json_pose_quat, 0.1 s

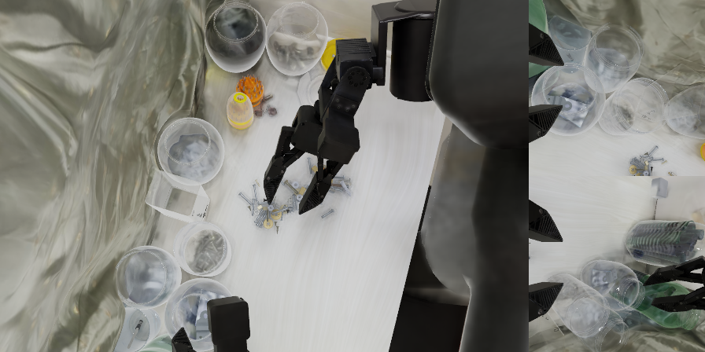R 187 33 246, 14 71 -69, 98 0 20, 48. L 257 274 223, 42 -21 -88, -85 -42 -30, 46. Camera 183 169 1049, 6 -20 -98, -96 -29 0
{"right": {"position": [0.187, 0.033, 0.246], "rotation": [0.204, -0.622, -0.678, -0.336], "gripper": 0.048}, "left": {"position": [0.257, 0.274, 0.223], "rotation": [0.030, -0.809, 0.536, -0.239], "gripper": 0.046}}

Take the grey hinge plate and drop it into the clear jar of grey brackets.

{"left": {"position": [0.257, 0.275, 0.224], "rotation": [0.032, -0.809, 0.537, -0.239], "gripper": 0.047}}
